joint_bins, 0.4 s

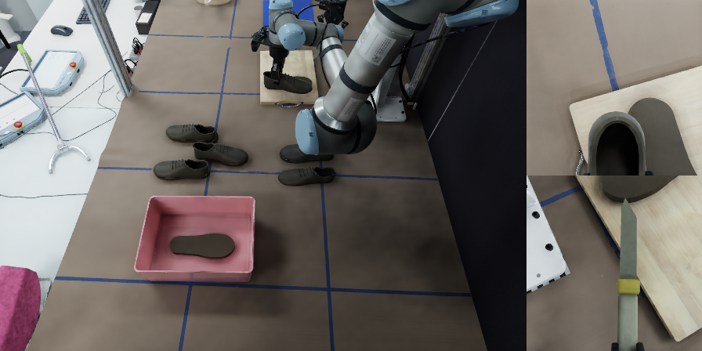R joints -1 -101 131 -62 81 28, 153 -251 102, 12 23 -97, 88 -47 0, 18. L joints -24 -138 -94 -83 -106 -60, 367 10 103, 0 0 -100, -23 -97 0, 48. Camera 382 1123 1031, 2 -57 -82, -100 -3 -1

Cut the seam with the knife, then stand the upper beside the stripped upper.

128 128 128 128 128 128 1 121 153 106 127 121 200 23
